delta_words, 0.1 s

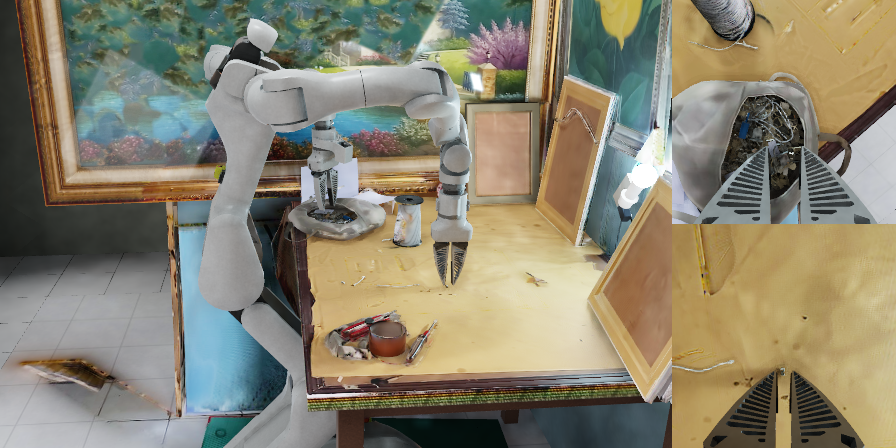R 292 796 1761, 0 100 0, 100 0 0, 17. L -28 721 2157, 3 100 4, -64 5 -77, 39. Base. Camera 823, 0 34 94, 100 0 0

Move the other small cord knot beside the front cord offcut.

R down 2 away 1 open 1 L right 0 open 1 B500500500
